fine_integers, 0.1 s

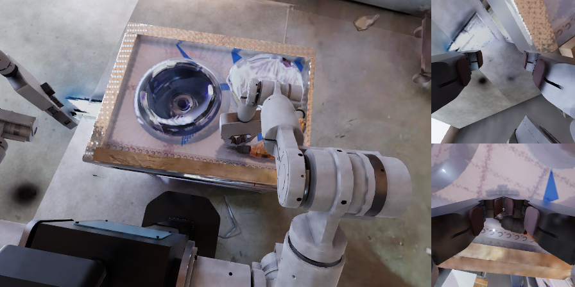R 472 -260 10, -1 0 -100, 24 -97 -1, 16. L 439 445 110, -7 0 -100, -66 -75 5, 102. Base. Camera 160 -220 1005, 28 5 -96, 17 -99 0
47159,-26039,1012,-31138,-3731,107,1609,43850,44458,11022,29112,-11046,-1063,10200,0,0,0

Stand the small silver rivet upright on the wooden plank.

46891,-26057,1037,-31133,-3732,204,1563,43854,44469,11023,29107,-11050,-1061,10200,0,0,-1
